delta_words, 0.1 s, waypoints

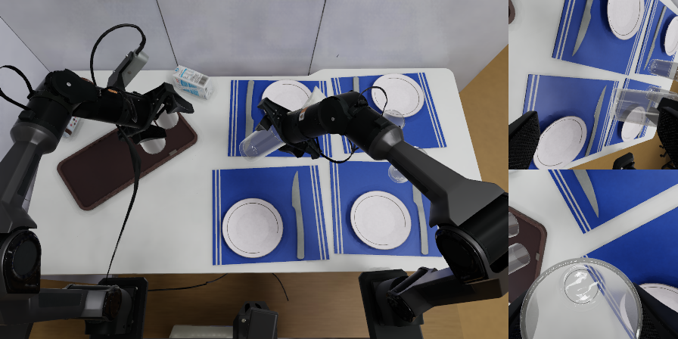R 41 659 332, -48 85 23, 71 53 -46, 63. L -166 614 345, 60 77 23, 72 -64 26, 86. Camera 863, 0 93 36, 100 0 0

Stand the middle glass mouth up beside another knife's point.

R right 1 down 21 away 36 tipaway 8 ccw 4 tipright 16 close 41 L left 69 down 40 away 47 tipaway 9 cw 6 tipleft 19 close 2
